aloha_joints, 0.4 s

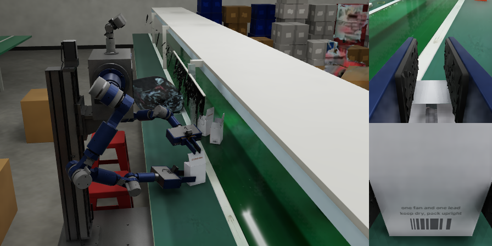R joints -127 76 68 -98 20 -20 -20, 336 -153 37, 92 33 -21, 34 -94 0, 62. L joints -83 -106 143 -98 -20 37 35, 368 -156 171, 33 -91 -26, -94 -34 0, 19. Camera 84 -1768 902, 13 93 -34, 99 -14 0
[-1.447, -1.846, 2.498, -1.709, -0.348, 0.648, 0.618, 0.22, -2.214, 1.334, 1.182, -1.718, 0.342, -0.342, -0.356, 0.73]

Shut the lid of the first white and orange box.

[-1.423, -1.760, 2.490, -1.728, -0.411, 0.605, 0.659, 0.21, -2.214, 1.334, 1.182, -1.718, 0.342, -0.342, -0.355, 0.67]
